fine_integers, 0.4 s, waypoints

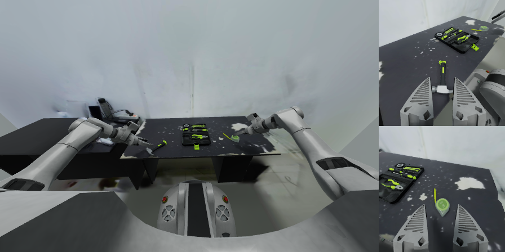R 436 -363 96, 62 21 -75, 32 -95 0, 98. L 339 335 96, 49 -44 -75, -67 -74 -1, 73. Base. Camera -236 24 616, 84 1 -55, 0 -100 -2
43649,-36345,9564,-28044,-4664,-10525,9794,33895,33507,9581,25487,-9885,9616,7260,0,0,0

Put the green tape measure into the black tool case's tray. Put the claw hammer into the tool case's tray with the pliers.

43268,-36727,9169,-27987,-4929,-10236,9972,32996,33979,9156,25362,-10298,9185,7233,-15,-17,0
